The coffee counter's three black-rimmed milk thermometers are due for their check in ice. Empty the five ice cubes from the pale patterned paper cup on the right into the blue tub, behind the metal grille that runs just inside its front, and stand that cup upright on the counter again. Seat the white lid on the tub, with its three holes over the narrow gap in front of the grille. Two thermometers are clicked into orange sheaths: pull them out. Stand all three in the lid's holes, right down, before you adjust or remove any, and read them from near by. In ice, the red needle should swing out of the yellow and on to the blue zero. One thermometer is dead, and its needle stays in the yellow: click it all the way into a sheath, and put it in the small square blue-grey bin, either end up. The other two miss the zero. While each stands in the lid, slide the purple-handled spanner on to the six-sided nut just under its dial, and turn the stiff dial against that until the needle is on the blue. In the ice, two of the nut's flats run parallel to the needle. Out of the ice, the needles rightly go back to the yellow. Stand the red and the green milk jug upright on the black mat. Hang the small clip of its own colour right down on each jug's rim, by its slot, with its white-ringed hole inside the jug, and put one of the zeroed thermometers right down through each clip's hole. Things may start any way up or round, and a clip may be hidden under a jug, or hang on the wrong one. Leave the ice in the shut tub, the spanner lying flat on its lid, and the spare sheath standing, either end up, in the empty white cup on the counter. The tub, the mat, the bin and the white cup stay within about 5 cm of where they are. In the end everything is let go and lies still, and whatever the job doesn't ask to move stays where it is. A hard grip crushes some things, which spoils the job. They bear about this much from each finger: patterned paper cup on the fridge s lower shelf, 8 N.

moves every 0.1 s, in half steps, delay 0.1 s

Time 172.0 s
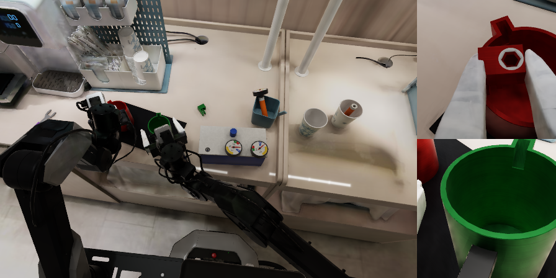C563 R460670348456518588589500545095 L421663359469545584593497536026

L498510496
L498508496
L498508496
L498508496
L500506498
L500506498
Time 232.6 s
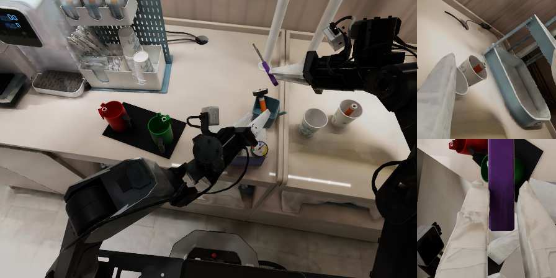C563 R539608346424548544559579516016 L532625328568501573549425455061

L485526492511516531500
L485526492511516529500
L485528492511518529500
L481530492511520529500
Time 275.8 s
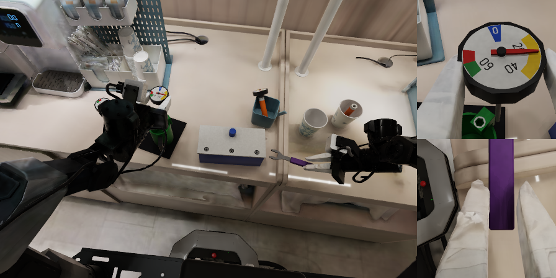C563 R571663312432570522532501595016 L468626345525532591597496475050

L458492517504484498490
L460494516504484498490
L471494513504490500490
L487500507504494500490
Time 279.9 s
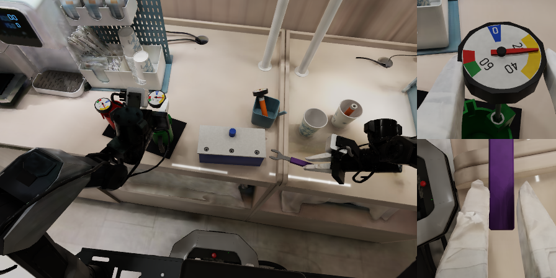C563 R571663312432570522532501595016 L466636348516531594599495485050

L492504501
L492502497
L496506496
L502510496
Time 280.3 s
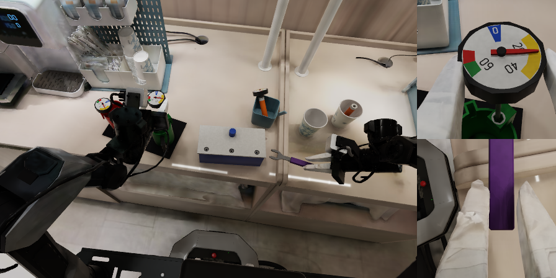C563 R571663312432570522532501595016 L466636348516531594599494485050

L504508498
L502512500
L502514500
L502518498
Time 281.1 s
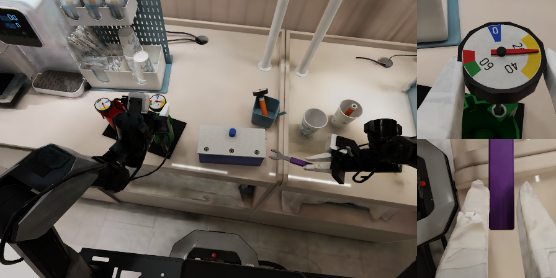C563 R571663312432570522532501595016 L466640348516531594599494485050

hold
hold
R473490507500494498490 L502518500
R447478516500492496490 L502534500498500502490
R451478515500492498490 L502538498
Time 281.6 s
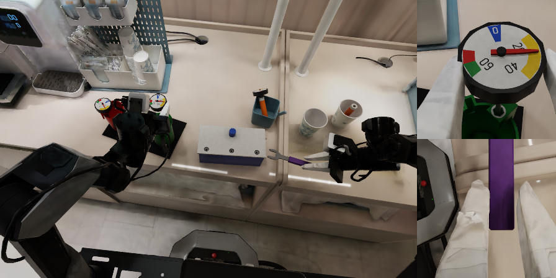C563 R566661313432570520530501595016 L466642348516531594599494485050

R450488517502492498490 L502534500
R442496522500492498490 L502532500
R430498524500490498490 L502534500
R430498526500490496490 L502538498
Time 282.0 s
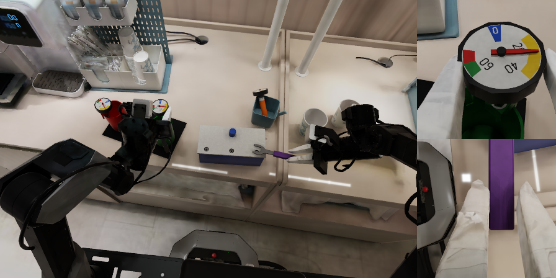C563 R555659317432571516524501597016 L467648348516531594599495485050

R430496526500490496490 L500536500
R432494523500490498490 L500532500
R432500523500490498490 L500530500
R430506526500492496490 L500530500
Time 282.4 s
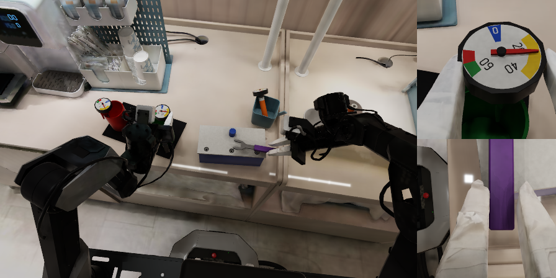C563 R541658322432572512518501598016 L467655348516532594599495485050

R450508519500494498490 L502520500
R471522511 L500512498
R487536505498498498490
R494526505500500498525 L500502498500500500514
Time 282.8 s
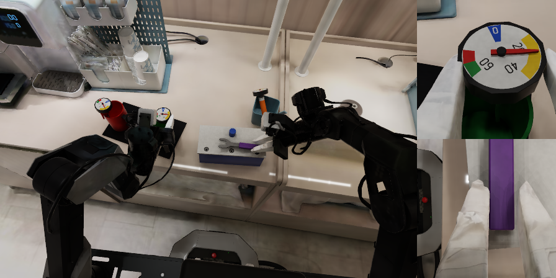C563 R534661324432573509515501599016 L467657348516532593599495485050

R500514500500500498525 L500500500500500500513
R502506500500500500518 L500500500500500500511
hold
hold
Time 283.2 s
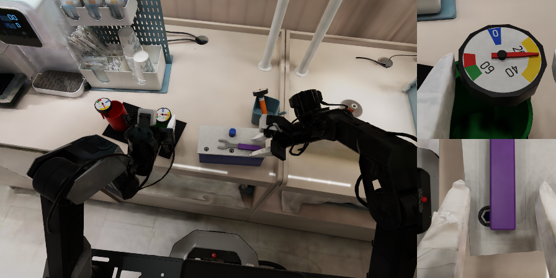C563 R533663324432573509514501599039 L467657348516531594599495485062

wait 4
L496476484
L493450469
L492436467
R514470499 L492424463
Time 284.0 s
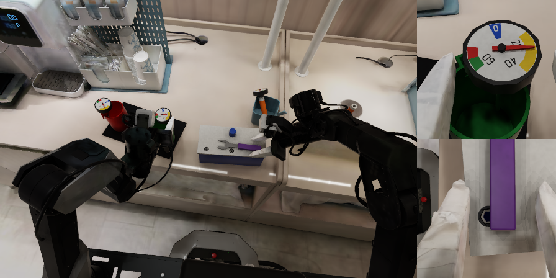C563 R533663324432573509514501599039 L466650344516532593599495485062

R528438497 L489424455
R526404503 L491408453
R517388504 L491400455
R506392503 L491402455
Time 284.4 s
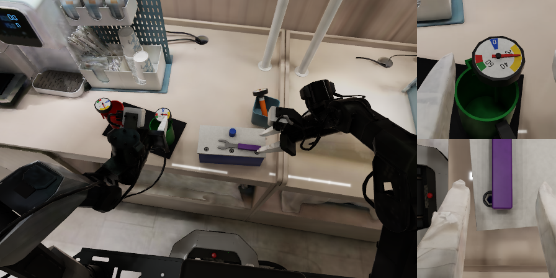C563 R537651323433574508514503599039 L464639336515534593599496485062

R502400504 L491400455506502497500
R498440504 L495436472
R498482504 L499470490
R500504500
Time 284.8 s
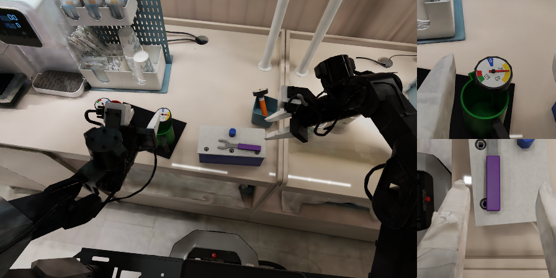C563 R538635324432573510515500599039 L463623329516530594599495484062

R500504498 L500504500
hold
hold
hold
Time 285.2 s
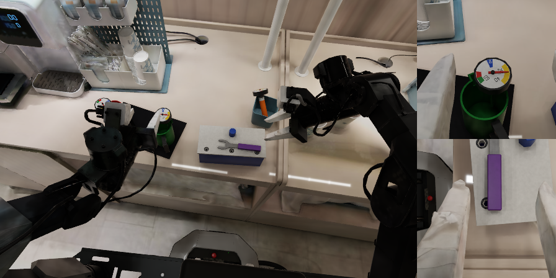C563 R538636324432573509514501599039 L463623329516531594599495484062

hold
hold
hold
hold
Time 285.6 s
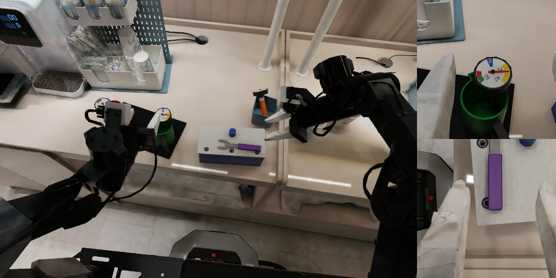C563 R538636324432573509514501599039 L463623329516531594599495484062

hold
hold
hold
hold
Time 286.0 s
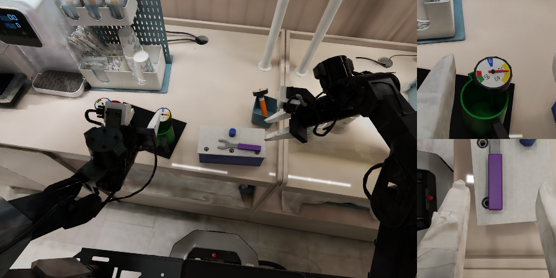C563 R538636324432573509514501599039 L463623329516531594599495484062

hold
hold
hold
hold
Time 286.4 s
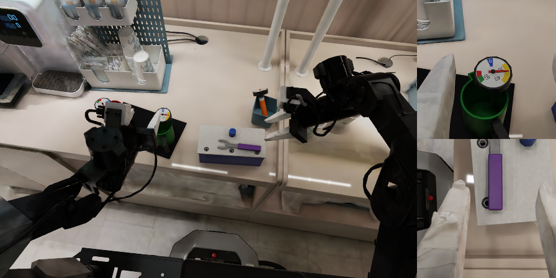C563 R538636324432573509514501599039 L463623329516531594599495484062

done
